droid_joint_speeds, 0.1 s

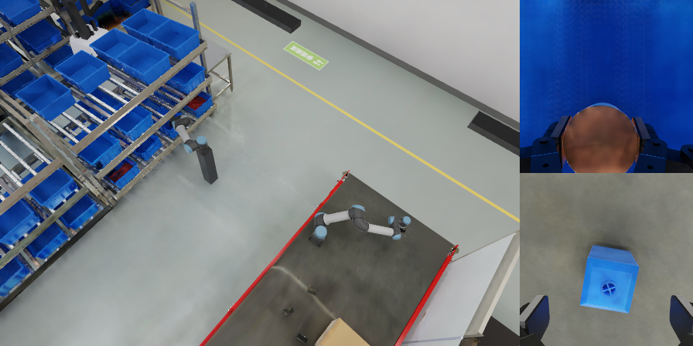R joints -235 -43 57 -104 -90 -70, 562 -1420 119, 0 0 -100, 25 -97 0, 85. L joints -110 9 32 -140 -86 -23, 151 1702 -386, 0 17 -99, 100 5 0, 44. Camera -1248 -1064 3416, 37 31 -88, 65 -76 1

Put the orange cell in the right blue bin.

[0.00, 0.00, 0.00, 0.00, 0.00, 0.00, 0.00, 0.00, 0.02, -0.02, 0.00, 0.00, 0.00, 0.96]
